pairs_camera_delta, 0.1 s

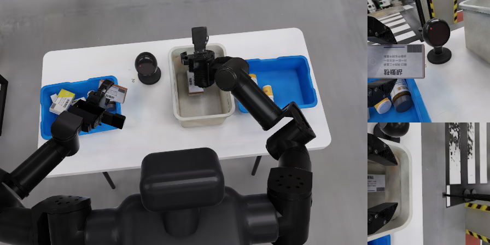R 48 -259 1247, -5 -41 91, 100 -9 1, 73. L -291 -126 1284, 18 -46 87, -31 81 49, 61. Camera 1296, -2 -35 -94

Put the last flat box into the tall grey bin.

R: position x=+0 y=+0 z=+0 rotation rx=-0.1 ry=+0.0 rz=+0.1 grip=+1 | L: position x=+60 y=-16 z=+9 rotation rx=+12.0 ry=+5.8 rz=-5.6 grip=-41
